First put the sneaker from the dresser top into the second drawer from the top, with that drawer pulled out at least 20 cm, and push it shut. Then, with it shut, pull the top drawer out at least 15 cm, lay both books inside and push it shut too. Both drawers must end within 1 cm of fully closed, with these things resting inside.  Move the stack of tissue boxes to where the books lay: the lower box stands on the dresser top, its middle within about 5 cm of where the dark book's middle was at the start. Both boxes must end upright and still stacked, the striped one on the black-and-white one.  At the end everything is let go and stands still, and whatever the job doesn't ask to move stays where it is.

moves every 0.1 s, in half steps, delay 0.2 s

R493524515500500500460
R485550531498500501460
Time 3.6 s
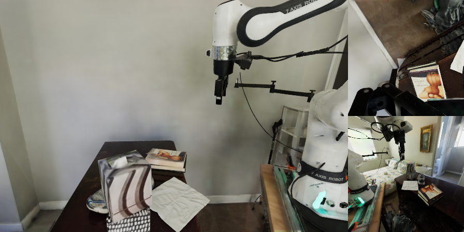C516 R546532427511597522459524412088e648447367

R478572545498502501460
R484560543500502500460
R485562548500502500460
R481564553501502502463
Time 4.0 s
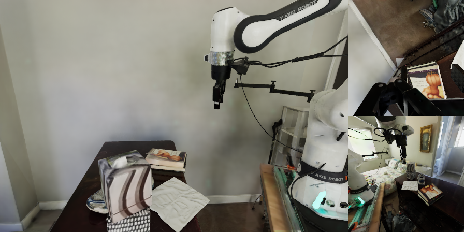C516 R544539430510597521459523412060e645446369

R479572560502502503472
R485554548503502500483
R486558549501502502493
R483562552
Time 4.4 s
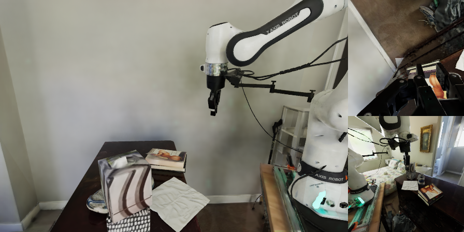C516 R542548436510598520458522412021e638444373

R481570558501504504500
R484580563499506506500
R486584567497506507500
R488584568497506507500
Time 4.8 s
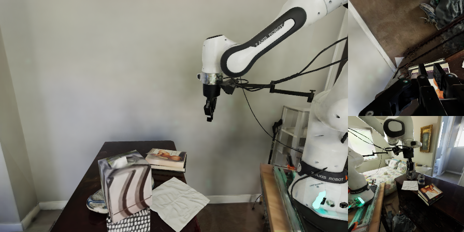C516 R539559442508598519456520412017e628443378

R490582569496508508500
R492580570494508509500
R492578570493508510500
R491576573491508514500
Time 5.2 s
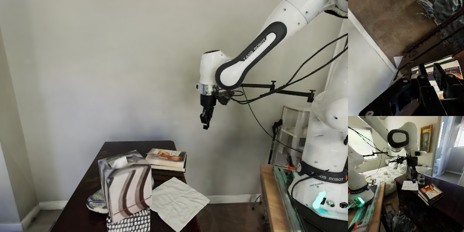C516 R538571450505599516451517414017e620443385

R490576571489510515500
R489576574489512515500
R492576575488512518500
R492578577488514518500
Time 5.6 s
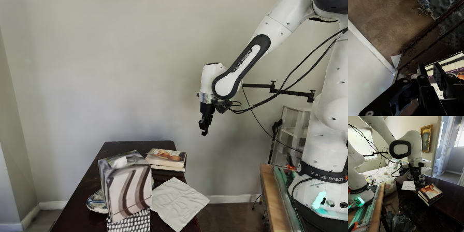C516 R538584459499599511445508417017e610446394

R495578578488514518500
R493554562492508513500
R493556562492510513500
R490558561490512517500
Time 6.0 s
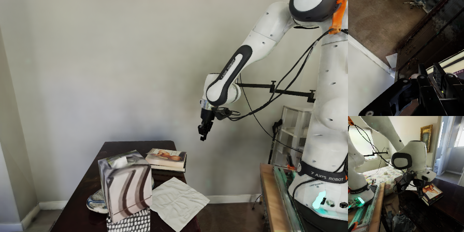C516 R540595468491599505438498421017e601450403

R491566566488514521500
R493576572488514524500
R492582575486516525500
R488582573488516524500
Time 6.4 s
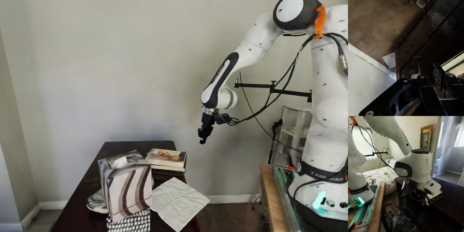C516 R540602474484599500434489426017e597454411

R483584569486518525500
R476586566487518527500
R476580562487518527500
R472584560487518527500
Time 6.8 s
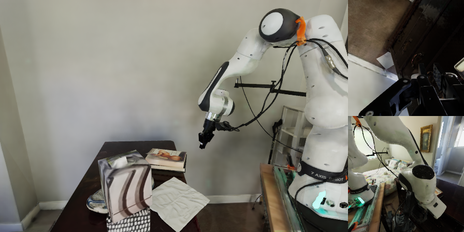C516 R541614482474596494429477434017e595462424

R471586558487520529500
R469580552487518527500
R466584549487520529500
R462586547485520531500
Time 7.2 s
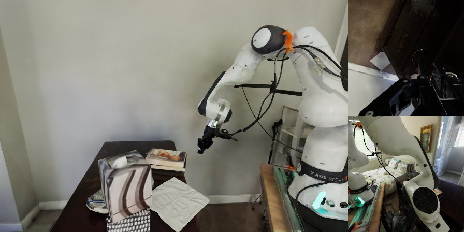C516 R540627487463592490426464443017e598473438

R460578541487518529500
R456582539485520531500
R451582535485522531500
R452578532485520531500
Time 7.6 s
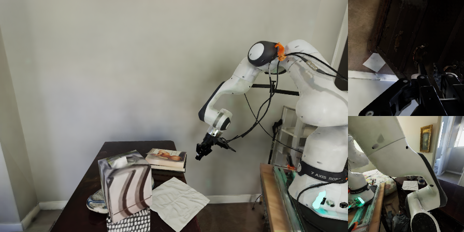C516 R538639491452587487425452454017e602487449

R449580529486520532500
R448582527486522532500
R448580527486522532500
R448582527486524532500
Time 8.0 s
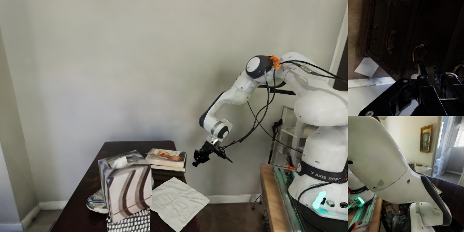C516 R533652493441580486427440466017e606502456

R448582527486524532500
R451576528488522531500
R461554528493518525500
R465546530495516524500
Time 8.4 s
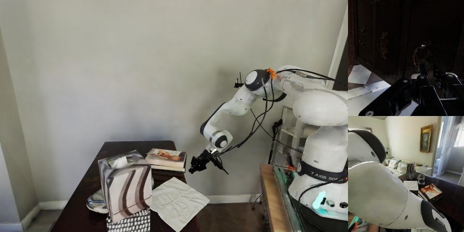C516 R527664492431571485432430479017e609518460

R467536529495516521500
R468530528497514520500
R473526524497512517500
R478522524497512517500
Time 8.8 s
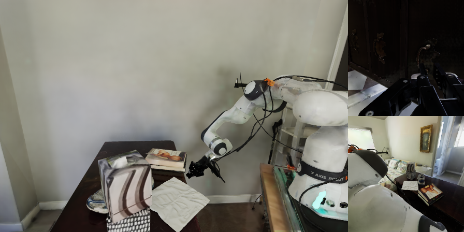C516 R524673493425565487436424487017e611530460

R480516524499510516500
R482512523499510516500e495536494
R484510522499510513500e493532493
R485512521499508513500
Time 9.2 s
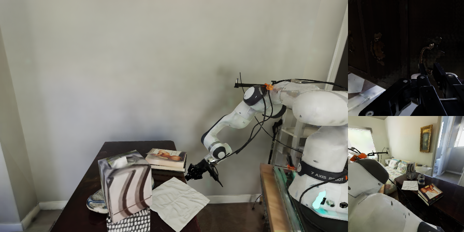C516 R521677494422561488439421491017e611536459

R487514517500506510500
R491510514500504507500
R492506513502502506500
R493500515
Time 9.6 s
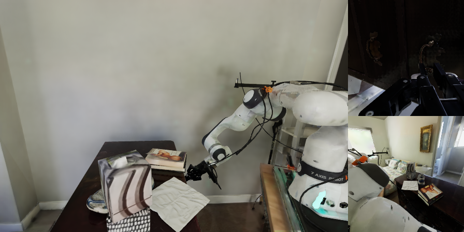C516 R520679495419558490443418495017e611540459

R493498515
R494498512
R495498511
R496500508
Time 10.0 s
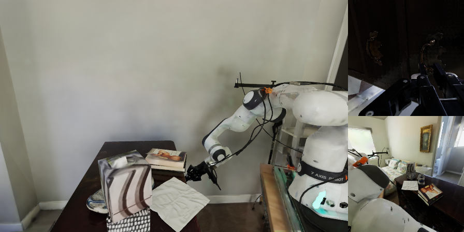C516 R520679495418557490443418495017e611541459

R499502506
hold
hold
hold
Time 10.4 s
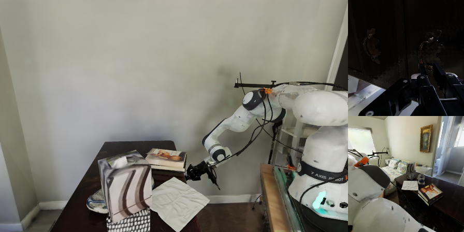C516 R519679496418556491444417494017e610542458

hold
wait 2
R482514498
R463528497
R448542496
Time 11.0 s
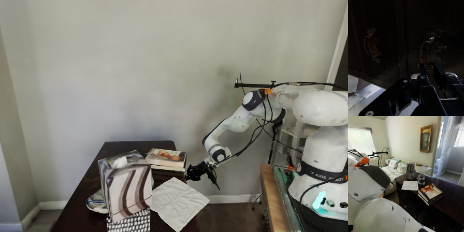C516 R519679496417556491445417494017e609542458

R440548496
R453540500e445548471
R459536505e449542470
R467530509
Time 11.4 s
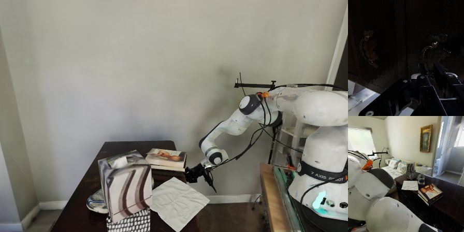C516 R511685494417555490445417492017e604548455

R471526511
R477522509
R483520507
R487518507496504498500
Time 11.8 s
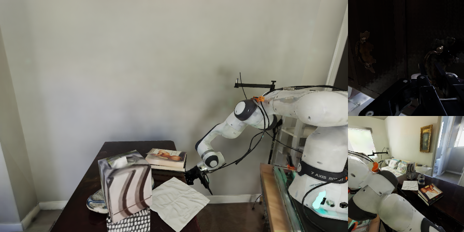C516 R506688494417556491445417491017e598553452

R488518504496504498500e473520480
R488518504494502499500e470520479
R485518503495502496500
R487514502495502496500
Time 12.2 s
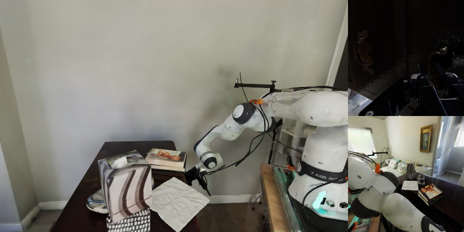C516 R505690495417555491445417492017e596555450

R492512503495504496500
R500510503494504499500
R500506503494504499500
R501506502494504499500
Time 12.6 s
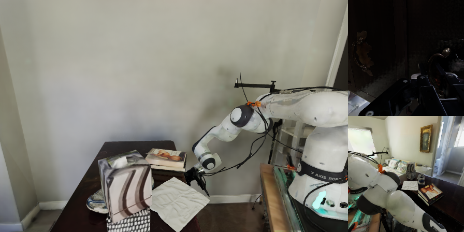C516 R503691495418556491445417491017e592557448

R501506502494504499500
R501504502494504499500
hold
hold
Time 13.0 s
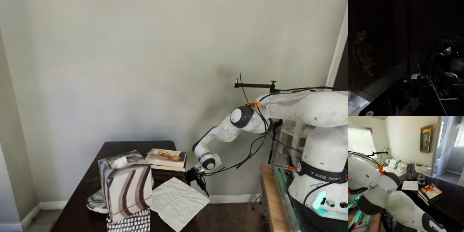C516 R503691495417556491445417493017e592557447

hold
hold
hold
R502500499502498499482
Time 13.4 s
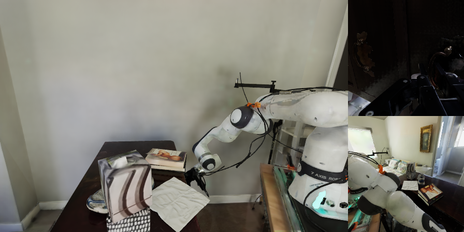C516 R503692495417556491445417495017e592558447

R502500499502498499482
R502500499502498499485
R504504499500498497493
R504504499500498497493
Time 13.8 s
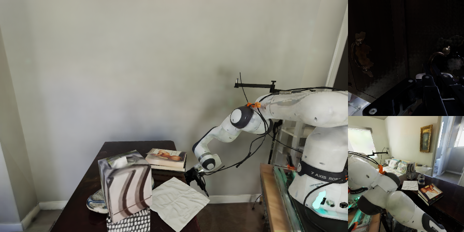C516 R502691495417555491445417495007e592558447

R504504499500498497493
R503504498
R504504499
R504504499
R504504499
R503504498
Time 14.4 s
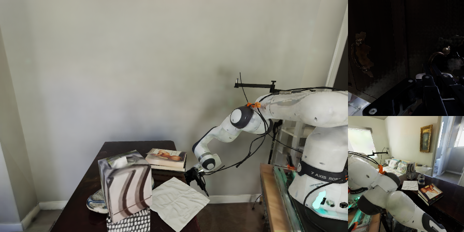C516 R502691495417555490445417494007e592558447

R503504498
R523504501
R541504502
R571504506
R600504509
R614504511
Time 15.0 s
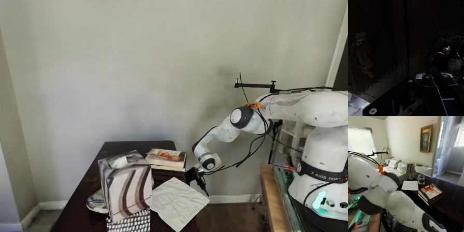C516 R503691495417556490445417494007e593558447

R631504511
R638504514e557454538
R633504513e552456534
R631504511
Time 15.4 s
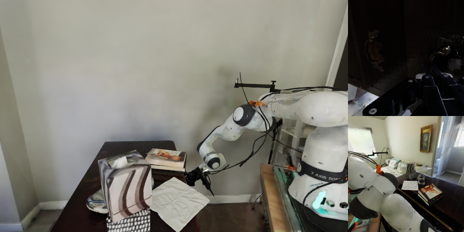C516 R513691497417555489446416495007e598555451

R626504510505504496493
R616504507505506496493
R616504507506506498493
R616504507506506498493
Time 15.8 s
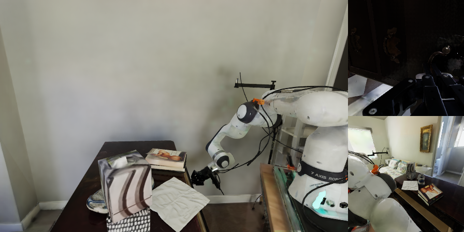C516 R529691499417555488445416494007e604551454

R611504506504504499493
R615504506
R615504506e544480513
R611504504e541482512
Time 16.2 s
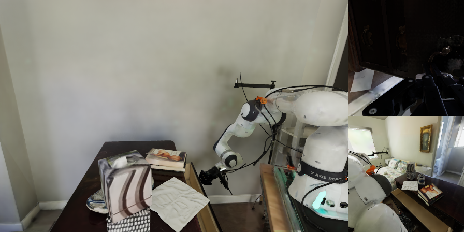C516 R542691500417555489445417494007e610549456

R611504504
R608504503503504498493
R602504501503504498493
R578504498
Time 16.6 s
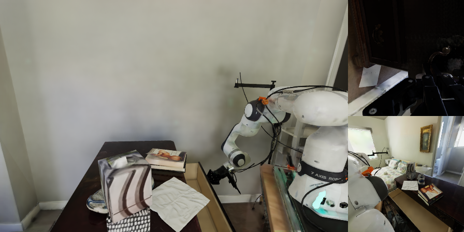C516 R557691502417555488445417494007e616548457

R566504496
R558504495
R550504494
R544504493
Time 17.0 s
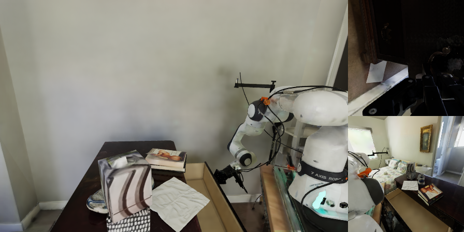C516 R569691504418556489444417494007e620547458

R541504492
R539504492
R536504491
R536504491
